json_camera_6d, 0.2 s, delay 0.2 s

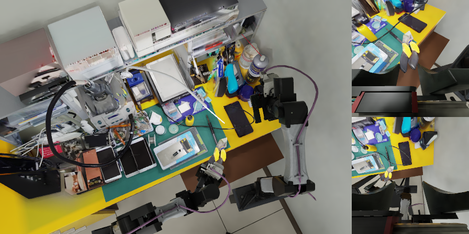R 332 -16 1222, -11 -13 99, 97 -24 7, 83. L 154 211 1391, 41 -69 59, 89 43 -12, 53. Camera 1463, -1 -27 -96
{"right": {"position": [0.332, -0.016, 1.222], "rotation": [-0.228, -0.962, -0.154, 0.968, -0.240, 0.071], "gripper": 0.083}, "left": {"position": [0.154, 0.211, 1.391], "rotation": [0.178, -0.578, -0.796, 0.893, 0.435, -0.116], "gripper": 0.053}}

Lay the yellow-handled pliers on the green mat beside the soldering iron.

{"right": {"position": [0.329, -0.025, 1.211], "rotation": [-0.225, -0.951, -0.211, 0.966, -0.247, 0.082], "gripper": 0.084}, "left": {"position": [0.179, 0.178, 1.406], "rotation": [0.152, -0.576, -0.803, 0.949, 0.313, -0.045], "gripper": 0.012}}
